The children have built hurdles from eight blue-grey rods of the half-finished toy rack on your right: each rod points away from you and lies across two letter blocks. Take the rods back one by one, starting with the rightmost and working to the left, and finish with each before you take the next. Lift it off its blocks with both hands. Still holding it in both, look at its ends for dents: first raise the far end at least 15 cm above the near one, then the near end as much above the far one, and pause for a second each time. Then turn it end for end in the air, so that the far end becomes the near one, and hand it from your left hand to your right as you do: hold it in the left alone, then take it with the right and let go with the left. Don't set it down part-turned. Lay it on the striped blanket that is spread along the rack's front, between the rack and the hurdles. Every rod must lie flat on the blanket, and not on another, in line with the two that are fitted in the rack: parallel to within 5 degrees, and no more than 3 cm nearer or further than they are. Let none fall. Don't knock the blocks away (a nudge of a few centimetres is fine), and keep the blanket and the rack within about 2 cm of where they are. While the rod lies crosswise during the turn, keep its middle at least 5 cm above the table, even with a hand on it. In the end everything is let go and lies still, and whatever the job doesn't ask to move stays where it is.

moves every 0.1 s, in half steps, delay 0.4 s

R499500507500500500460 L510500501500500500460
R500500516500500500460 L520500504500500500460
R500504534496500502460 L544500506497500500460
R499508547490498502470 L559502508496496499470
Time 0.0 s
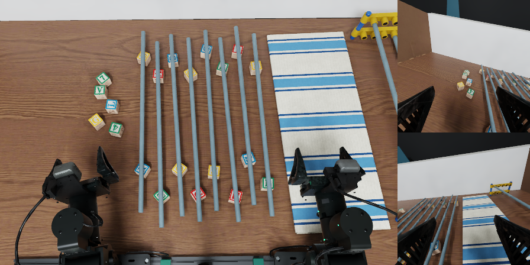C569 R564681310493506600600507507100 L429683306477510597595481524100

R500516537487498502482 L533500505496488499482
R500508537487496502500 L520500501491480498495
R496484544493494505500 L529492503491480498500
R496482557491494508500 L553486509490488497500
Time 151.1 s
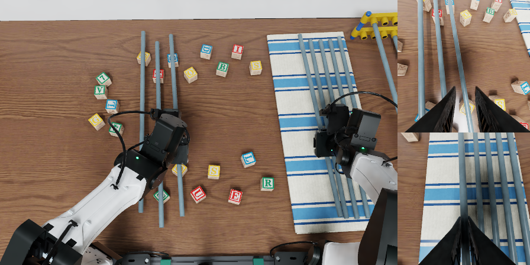C569 R581720333494583556600501509012 L481707324514581557599487495031

R511524493496506499490 L497516500503484503500
R510524495498506499490 L497516500503488503500
R509526492497506500490 L498520499500490503500
R508522491496506499490 L498518496500492503500
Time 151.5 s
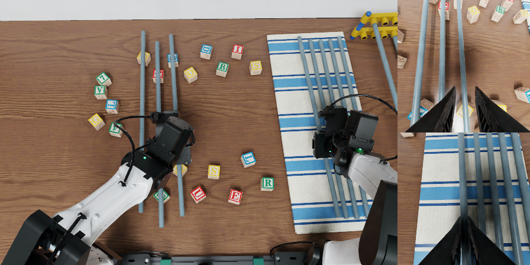C569 R581724333494583556600501509012 L481711323509582557599486504031

R509516492496506499490 L497514495502494504500
R510510495497506500490 L497510495502496504500
R510510495 L495510493500496506500
R510508495 L495510493502496504500
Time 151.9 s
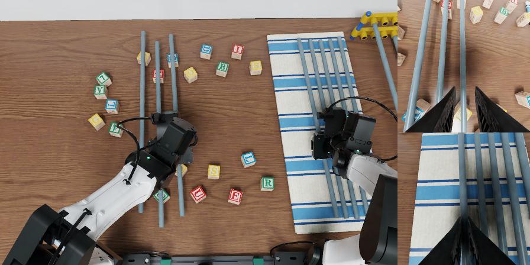C569 R581726333495583556600501509012 L482712324507582557599486508031

R510508495 L495510496502496504500
R507506495 L495508496
R504506495 L496504499
R503504497
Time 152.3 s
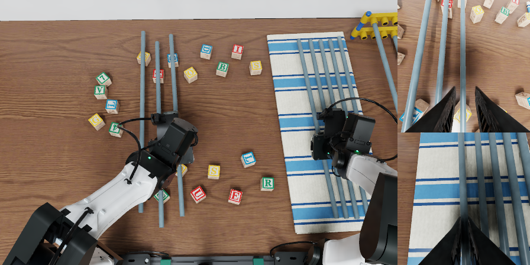C569 R581727333495583556600501508012 L482712324507581558599485509031

R503504497
R503504497
R503504497
R500504497
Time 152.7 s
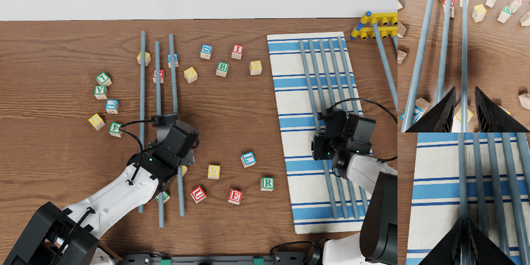C569 R582727333495583556600501507012 L481713324505581558599487510031

R500502497
R500502497
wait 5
R500502497498500499514
R500502497498500499506
hold
hold
R497498503
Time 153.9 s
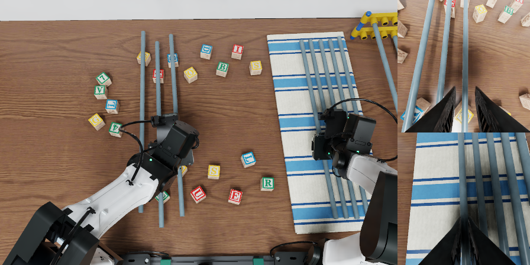C569 R582727333495583555600501506014 L481713324505581558599487510031

R497498503
R497498503
R499486507506498500500
R499474510510498498500
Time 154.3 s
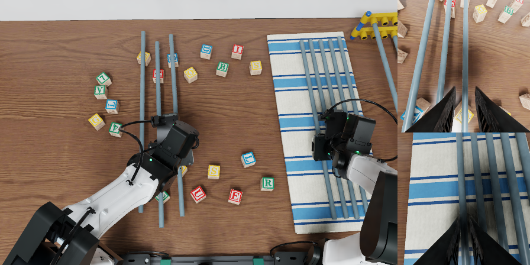C569 R582728332496584555600501505017 L481713324505581558599487510031

R503452518517498496500
R503430524524498494500
R484412531522498495500
R463410528514498499500
R463424531510498501500
R454420550515500505500
R443422557513502506500
R425422557511500509500
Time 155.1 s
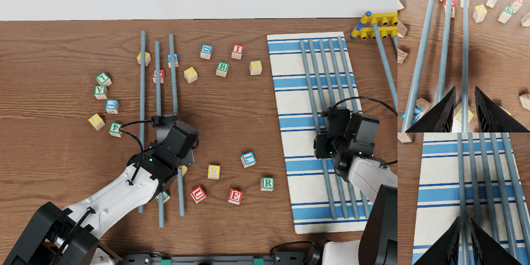C569 R580721332496582557600500506017 L481713324505581558599487510031

R450430549513502509500
R450438549512504510513
R438444547508504512513
R418442553505500515507
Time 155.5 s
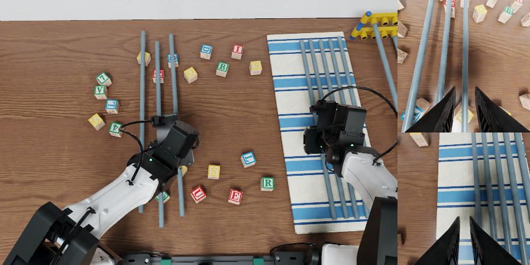C569 R570716335492584554600503509017 L481713324505581558599487510031

R443452546508502512500
R442460543505504512500
R432462542504502514500
R413458549501500517500
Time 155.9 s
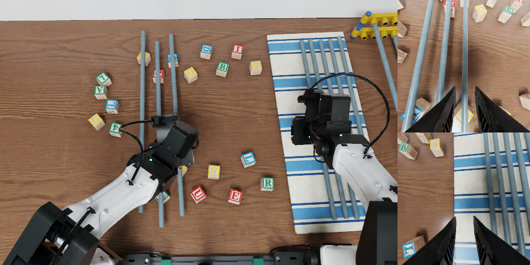C569 R561711339488583554599509509030 L481713324505581558599487510031

R438460542504500514500
R435462542504502514500
R425464541503500515500
R406462546502498520500
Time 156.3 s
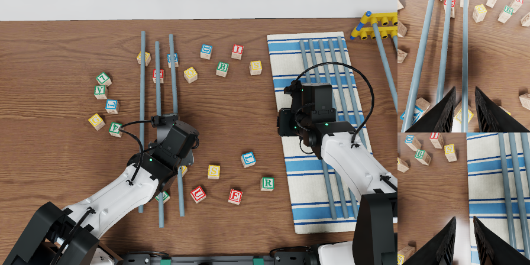C569 R551710343483584551599515509030 L481713324505581558599487510031

R431464538504500517500
R429464537504500517500
R421466537502500520500
R401466542500496521500
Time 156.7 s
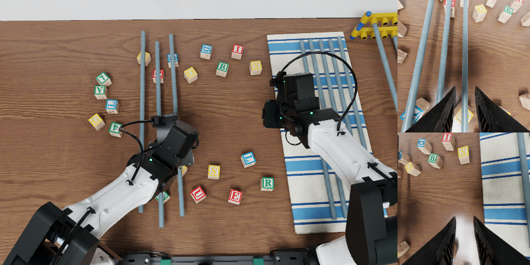C569 R541709347479585548598520508030 L481713324505581558599487510031

R425468533501498517500
R423468532500498518500
R413468534500498521500
R395470539500496524500
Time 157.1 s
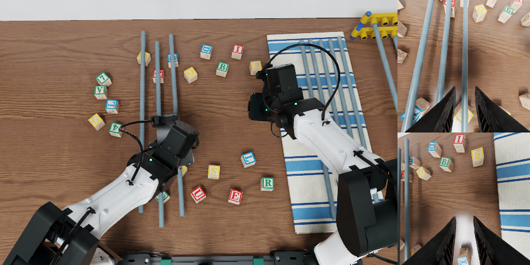C569 R531708350475585546597525507030 L481713324505581558599487510031

R418472528500496518500
R421472527500496518500
R413472531500496518500
R395474537500496521500
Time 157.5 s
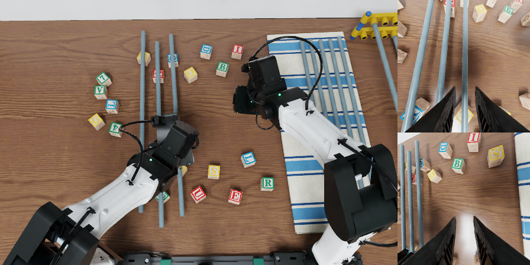C569 R520708354469584544595531506030 L481713324505581558599487510031

R418476525500496518500
R421480522500496518500
R414480527500496518500
R404482529500496518500
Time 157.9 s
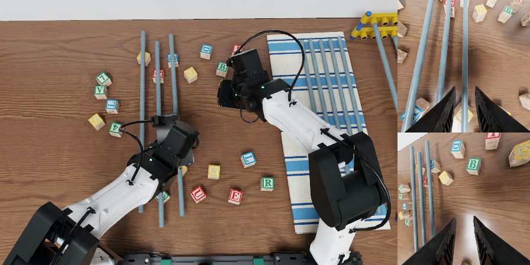C569 R509709358464584542593537506030 L481713324505581558599487510031

R417482521500494516500
R430484517501496514500
R438482518502498513500
R440484517502498513500
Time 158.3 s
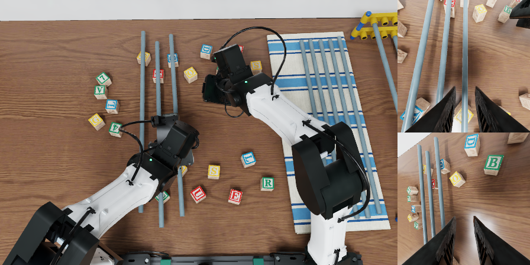C569 R499711361460583539591542505030 L481713324505581558599487510031

R443484514504496511500
R450482515505496510500
R454478514505496510500
R460474513507496511500
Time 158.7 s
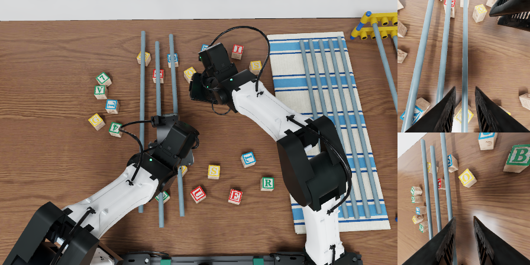C569 R492713362457582537589545504030 L481713324505581558599487510031

R463476513506496508500
R463480513506496508500
R460484513506496508500
R461484512506496508500
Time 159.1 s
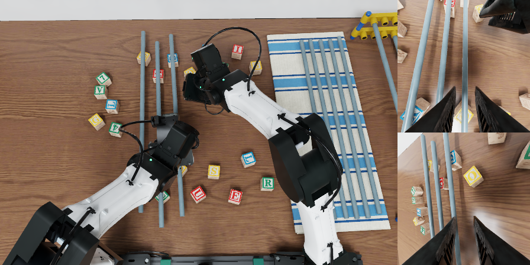C569 R489715362457582537589545503030 L481713324505581558599487510031

R466478513508496509500
R470472514509496508500
R473470513509496508500
R473470513509496508500
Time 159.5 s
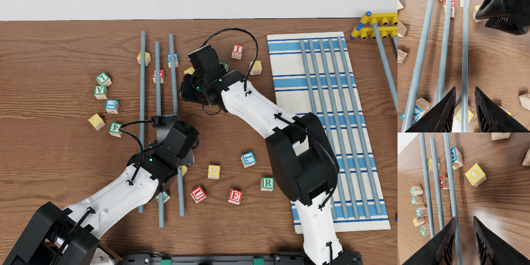C569 R487717362457583536589545503030 L481713324505581558599487510031

R473470513508496506500
R477476509506496505500
R486486504505498504500
R494498500
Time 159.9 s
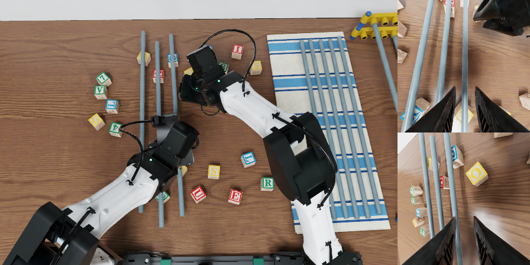C569 R486716363456582537589546503030 L481713324505581558599487510031

hold
hold
hold
R498506499 L500504503
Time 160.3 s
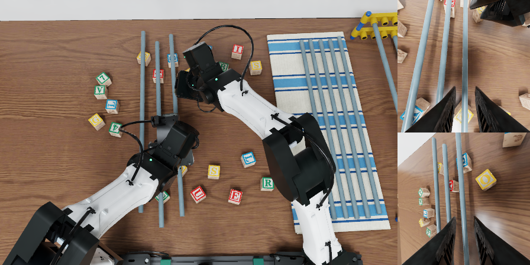C569 R483713364453579539587548506030 L481713324505581558599487510031

R496508502 L502506504
R492518506 L498514509
R487526512 L497520513
R481528516 L494526516
R480526517 L493528515
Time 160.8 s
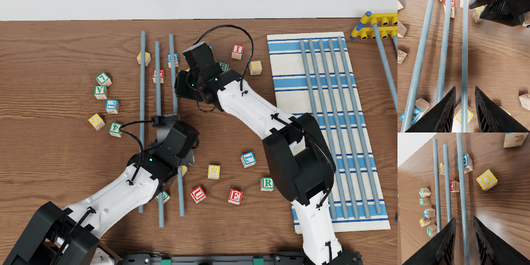C569 R483713364453579539587548506030 L481713324505581558599487510031

R481520516 L490524515
R487510512 L488516511
R490506512 L490512512
R491504513 L490512512
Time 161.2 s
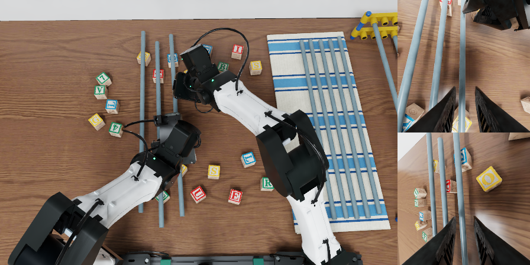C569 R481719366453580538587548506030 L483717326506581559599486509031

R488506514 L490512512
R490510512 L491512513
R492506509 L491508511
R494504508 L490506512
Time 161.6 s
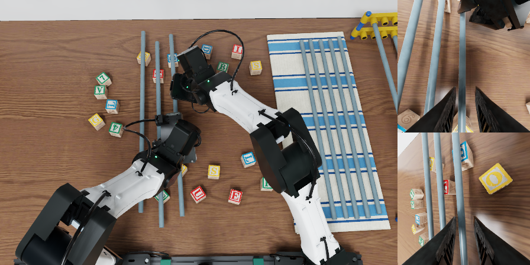C569 R479722367453580538587548506030 L483719327506581558599486509031

R494502510 L491504513
R495500509 L490502512
R496500507 L491500511
R499498507 L491498511
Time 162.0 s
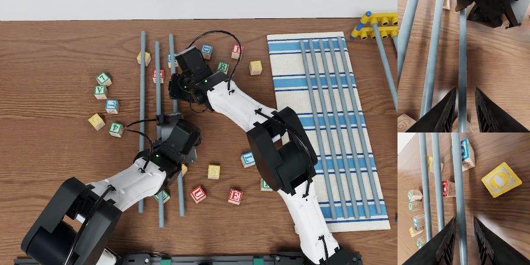C569 R478724368453580537587548506030 L483721328506581558599486509031

R499496507 L491498511
R499496507 L492498509
R500496506 L492496509
R500498503 L494496508
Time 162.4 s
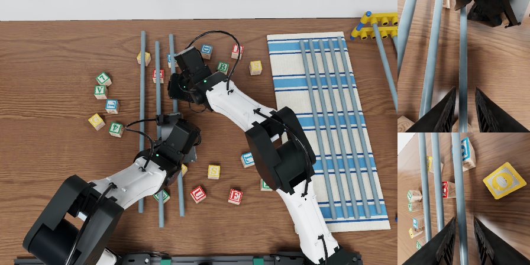C569 R477724368453580537587549506030 L483722328506581558599486509031

L498496506
L500496506
L502496504
L502496504
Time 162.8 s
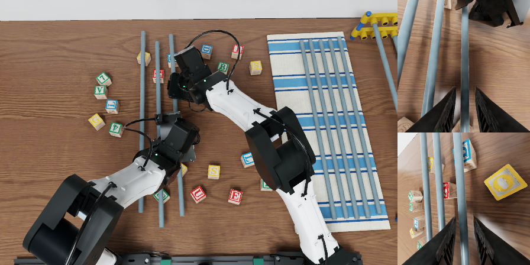C569 R477724369453580538587549506030 L482722329505581558599487510031

L502496504
L502496504
L502496504
L502496504
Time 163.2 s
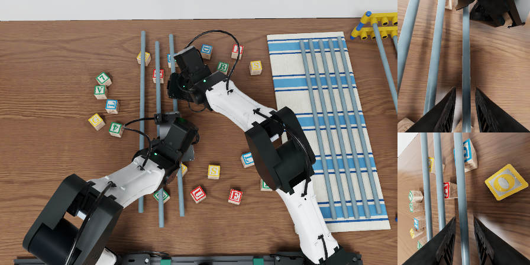C569 R477724369453580538587549506030 L481722329505581558599487509031

L503496503
L503496503
L503498503
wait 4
R500500500499498502469 L500500500499500502469
R500500500499498502469 L500500500500500500469
R500500500497498500489 L498500499500500500489
R500500500497500500489 L498500499499500502489
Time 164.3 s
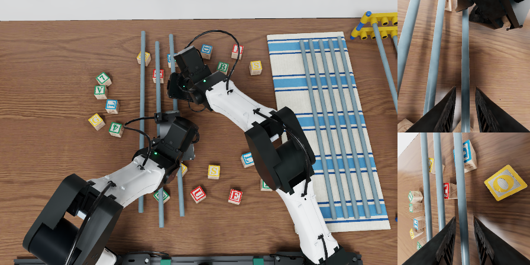C569 R477724369453580538587549506030 L482722329505581558599487509031

R502500501499500502489 L498500499499500502489
hold
hold
R502490501 L498490499
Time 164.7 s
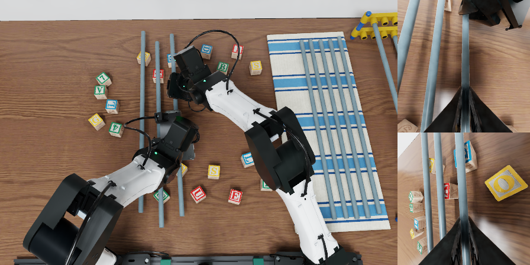C569 R477724369453580538587549506012 L482722329506581558599487509012

R500478500 L498478499
R504446501506500500490 L503452500506502500490
R509416502510502501490 L506430500511502499490
R523376504523504501490 L514406502524504500490
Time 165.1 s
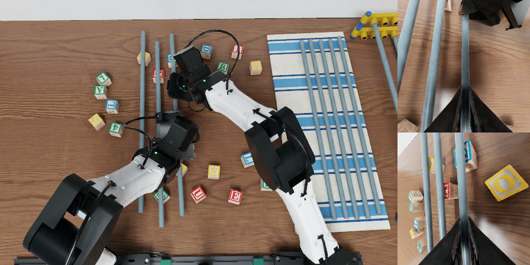C569 R477724369453580538587549506012 L482721329505582558599487509012

R533338507536506501490 L522386511537506500490
R549322505544508501490 L534382513546508502490
R555328500544510501490 L539388510547510501490
R555352494541510501490 L537406506543510502490
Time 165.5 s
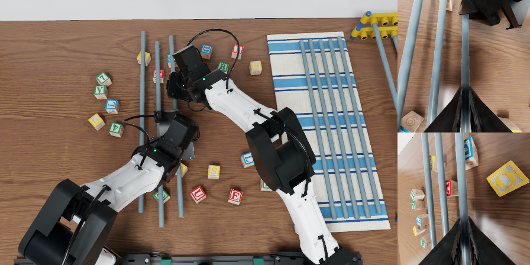C569 R476719367452580537587549506012 L481717328505582557599488509012

R552372489537510500490 L533420502538510501490
R541408485527508499490 L524444497530508502490
R530436483518506500490 L516462493520508501490
R517466483510504501490 L508478488511506502490
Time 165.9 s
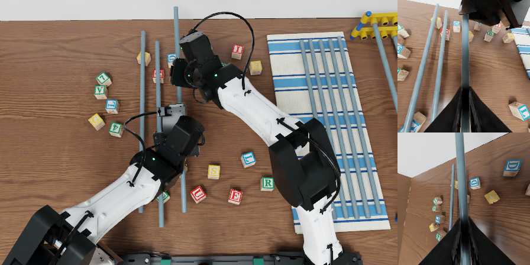C569 R483694370453569556587548514012 L486701331507567574599487503012

R514480483 L505488488507504501490
R511486483 L505490488506504500490
R511484483 L505490488506504500490
R511486483 L505490488506504500490
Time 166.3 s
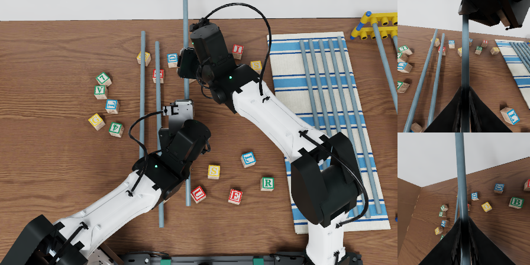C569 R487683370454561565587547517012 L489694332508558581599488499012

R510486485 L503490490506504500490
R508486488 L501490493
R502492491 L498494496
R500498494
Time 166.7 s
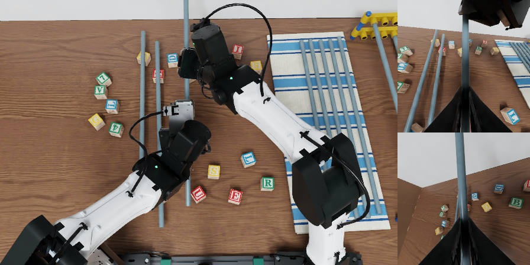C569 R488683370455561565587547517012 L490694332508558581599488498012

R498502496 L497502497
R497502497 L496502499
hold
hold
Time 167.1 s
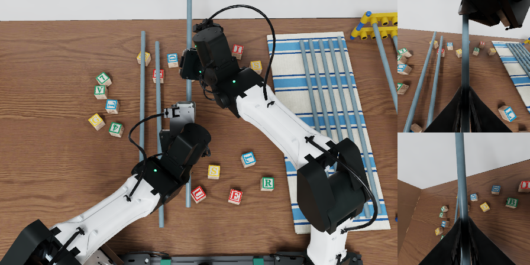C569 R489681369456560567587546516012 L490693331510556582599488496012

hold
hold
hold
hold
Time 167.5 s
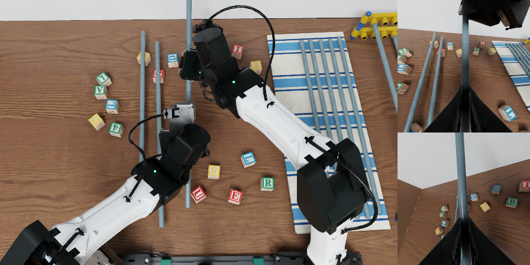C569 R489681368456560567587546517012 L490693331510556582599488496012

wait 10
R502504501497500500490 L500498500497500500490
R504506501493502499490 L501498498493500502490
R506512502483502501490 L503492497483502501490
R506514508477504502490 L504482501476504500490
R504514514472506505490 L508474506470506498490
R501524517466508505490 L505474507463506497490
R504532517464508506490 L508476509457506498490
R508536518461510506490 L512480513456506496490
R510540516461510506490 L514482515456508496490
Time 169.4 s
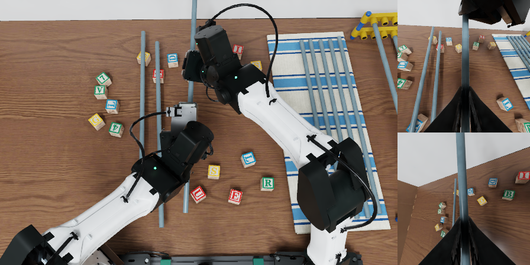C569 R491683367458569559588547508012 L491691328511566574599491494012

R508538515461512506490 L513482516456508496490
R508536512461512506490 L511482518456508496490
R511536512461514506490 L514484520456508496490
R508534512466514505490 L513488522460506497490
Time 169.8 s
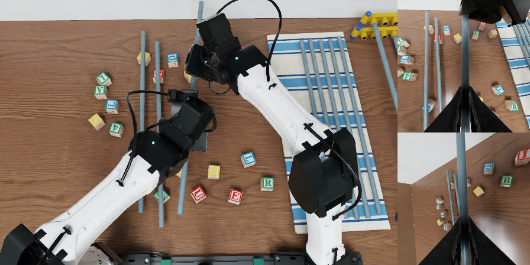C569 R493688366459581542587549492012 L491686326512583555599491492012

R507532511469512505490 L513492522464504496490
R502526513479510503490 L510498519473502495490
R501522514487510502490 L510502516481500494490
R498516514493508502490 L508506515487498494490
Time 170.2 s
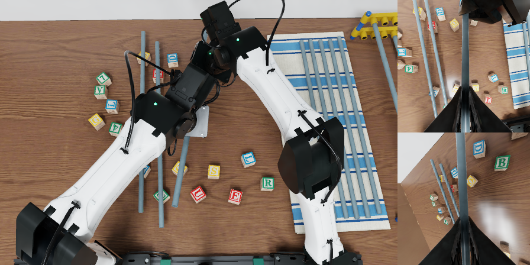C569 R496693365459588523585546476012 L492681327512594533599491489012

R498514514497506500490 L508508512490498494490
R498512514 L509510511492496494490
R497514513 L509510511492496494490
R497514513 L511510509492496494490
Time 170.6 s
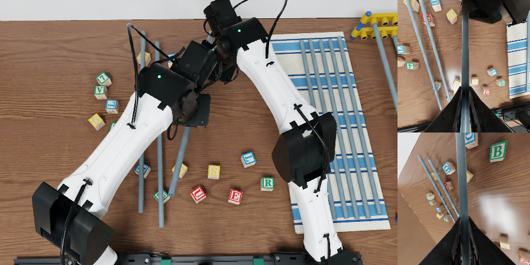C569 R497695364459590516584544469012 L492679328512596524599491487012

R497514513 L506510508492494494490
R497510510 L505508504494494495490
R496502507 L504502501497494495490
R498496506 L504498498497494495490
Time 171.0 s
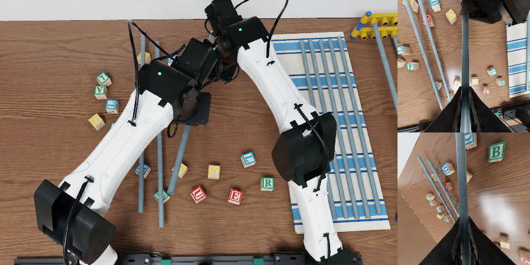C569 R498695365459590516584544468012 L492679329512597523599491486012

R499496504 L505498497498496496490
R499498504 L505498497498496496490
L504500495498496496490
L504500495
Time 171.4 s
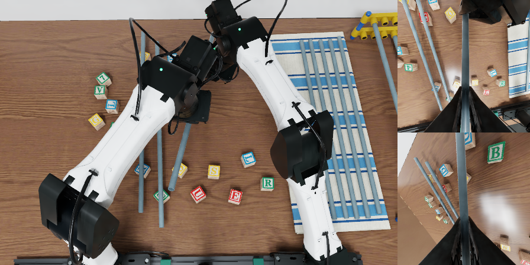C569 R497697366459590515584544468012 L492680330512597521599490487012

L504500495
R500500503500504500514 L503500497
R500500503500504500513
R500500503500500500510
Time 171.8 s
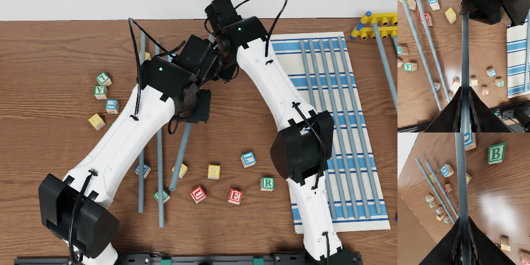C569 R497697366459590516584544468012 L493680330513597521599489488012

R503504497501494498500 L494502500503506505490
R503506497503492497500 L494502500502508507490
R504506495503492497500 L494502500502508507490
R508496494503492497516 L494500500503508505490
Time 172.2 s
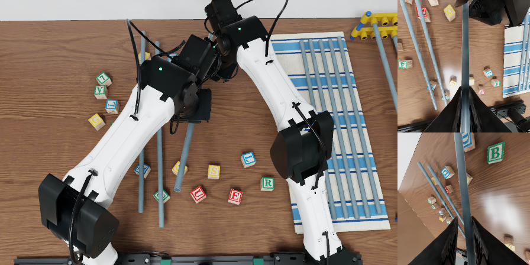C569 R497696367458589517581545463024 L494680329515597520599486493012

R511486491500494497516 L496502499503508505490
R523464485503490497507 L496502499502504504490
R531440485510484498500 L496502499
R539424486521472497500 L494504500505512504490
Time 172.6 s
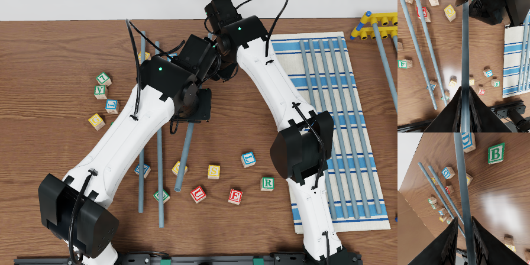C569 R497696367458589517582545465032 L493680329515597520599486492012

R551406486531464495500 L493508499507524504490
R562398480535456496500 L492508501510536503490
R567412471535454493500 L489502501514542502490
R568438466532452490500 L488494505518546497490
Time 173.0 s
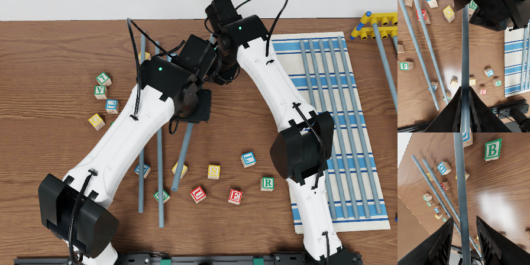C569 R499695364460591513586542470039 L493681329515597520599488488012

R564454465530450489500 L488490505520548496490
R561462465530450489500 L492492503521552494490
R558464466529450491500 L495496503519554493490
R555464463531452492500 L497496503519556490490
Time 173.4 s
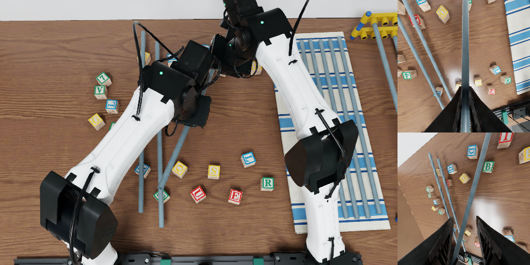C569 R508682361459589520591542496039 L492685330515596522595492469012

R551468462529452493500 L498496506519556490490
R547474461528452495500 L502496507519556487490
R544478461528454495500 L503494508520556486490
R540484463528454495500 L508494509519558484490
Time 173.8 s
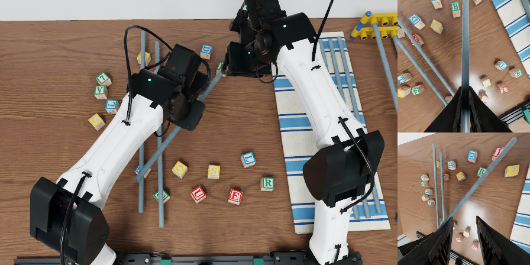C569 R517679358460589522591535522039 L490688333522594525584495446012

R537486460526454494500 L509492511519558484490
R532488459526452494500 L514494515518558482490
R531490461526452494500 L515504516516558482490
R527494462528452495500 L518514516511560483490
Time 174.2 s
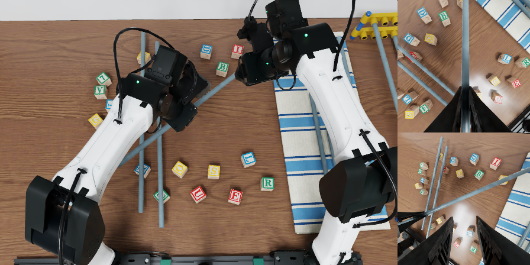C569 R524678354459588525585527545039 L488691335532591525567497426012

R524496463528452495500 L521516518509560484490
R517500462529450493500 L526504525511560483490
R514502462529450493500 L530488533514560480490
R508508462529448493500 L530482536516558482490
